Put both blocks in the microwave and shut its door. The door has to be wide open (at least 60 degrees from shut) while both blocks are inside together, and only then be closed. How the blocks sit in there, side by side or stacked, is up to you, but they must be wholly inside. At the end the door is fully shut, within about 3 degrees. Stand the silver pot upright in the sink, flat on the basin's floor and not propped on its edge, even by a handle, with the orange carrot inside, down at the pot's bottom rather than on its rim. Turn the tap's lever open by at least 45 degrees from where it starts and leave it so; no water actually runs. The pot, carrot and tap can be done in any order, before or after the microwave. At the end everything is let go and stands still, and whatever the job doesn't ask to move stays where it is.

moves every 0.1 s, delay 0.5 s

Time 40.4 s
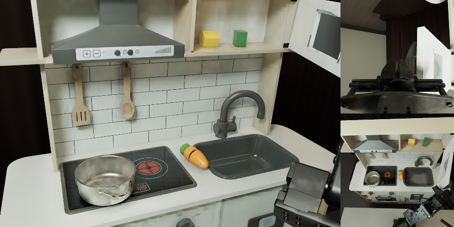C522 R588523381548547574417499556000

hold
hold
R491500501500494500500
R481499502500489500500
R467498504500484501500
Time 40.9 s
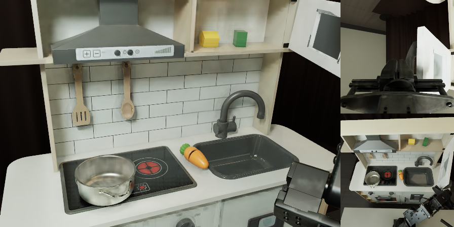C522 R588523381548547574417499555000

R455498506500479500500
R443498510500476500500
R438498512500476500500
R433498517500477500500
R430499521500478501500
R427500528500480500500
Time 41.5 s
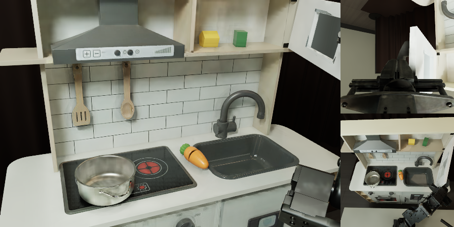C522 R582523384537547580409499542000

R425502533499481500500
R428504539498485499500
R438505542497490498500
R450505542498494498500
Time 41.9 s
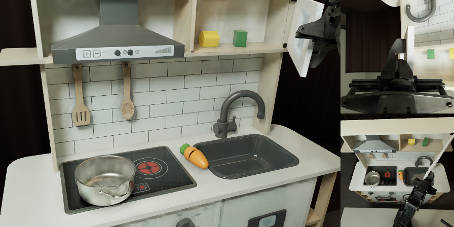C522 R563521387517545587402499520000

R457506543498497499500
R466505541
R472506539
R479506534
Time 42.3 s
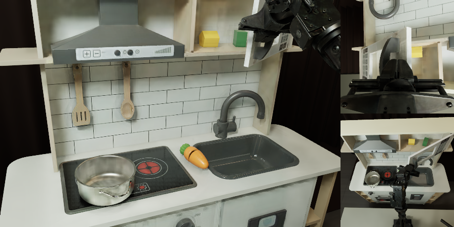C522 R539520398499546589400498500000

R483506530
R487505525
R490506521
R495506513
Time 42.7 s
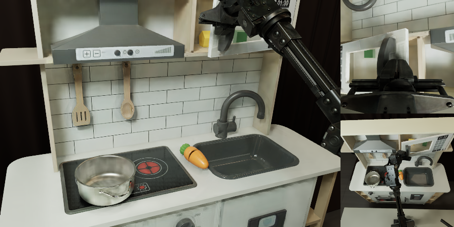C522 R524519414495546589400497496000

R498505506
R500503501
R500503501
R500503501
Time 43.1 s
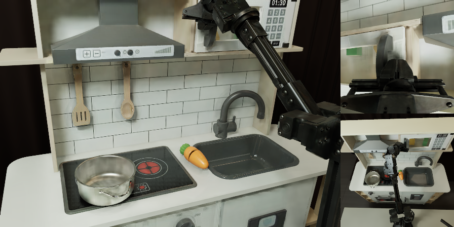C522 R518519424496544589400497496000

R500503501
R500503501
R500502501
hold
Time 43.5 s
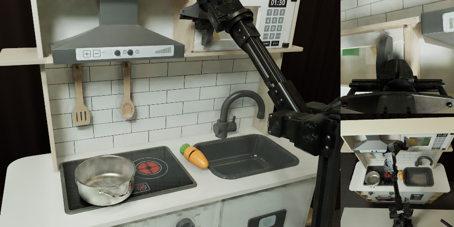C522 R517519426496545589400498497000

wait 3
R500503489
R501505478498500499500
R503516464493495500500
R503526455490491501500
R506540466485486501540
R504550481481482500540
R508558493479482496539
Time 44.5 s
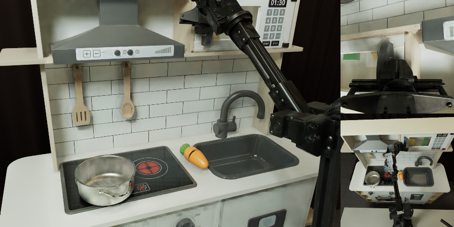C522 R517523425498549587400500497000

R511562498479484494519
R509563500479484492507
R507565500479484490500
R504565503480487490500
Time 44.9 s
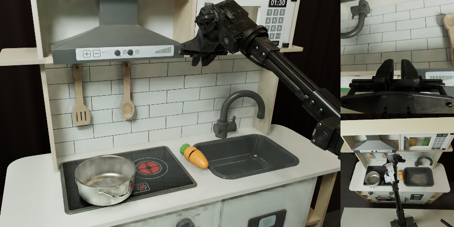C522 R516539413485566573402500480020

R501562504482490490500
R500547504487495492500
R498533503492498495500
R498515502497499498500
